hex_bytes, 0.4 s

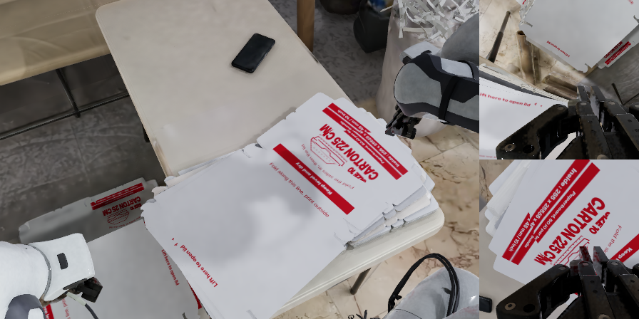R 339 783 595, -18 97 15, -25 10 -96, 10. L -277 770 253, 6 95 31, -92 -7 39, 10. Camera 1019, 0 84 55, 100 0 0

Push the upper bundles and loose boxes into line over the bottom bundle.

9DE65897C76C8955CAE1E70E6B59FF8F1856A48E37
